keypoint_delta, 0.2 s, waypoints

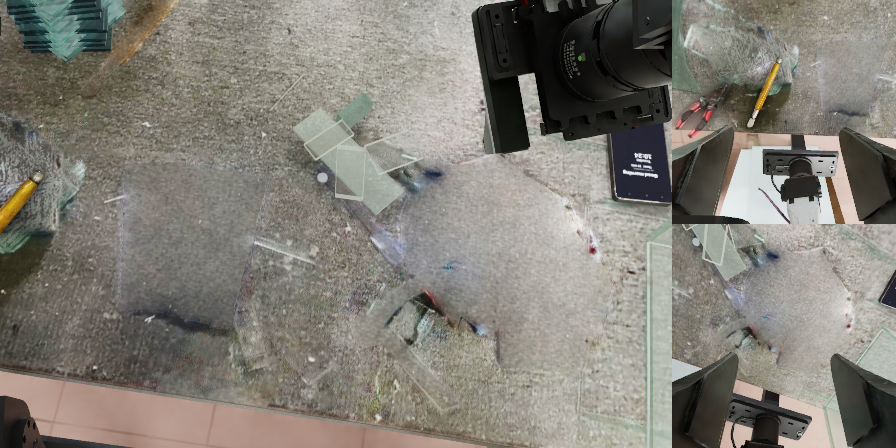R 198 491 284, -12 92 38, 97 2 25, 77. L -240 402 303, 4 90 43, 99 1 -11, 87. Camera 699, 7 93 37, 100 -8 0

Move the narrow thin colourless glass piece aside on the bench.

R454548536499502477479499506
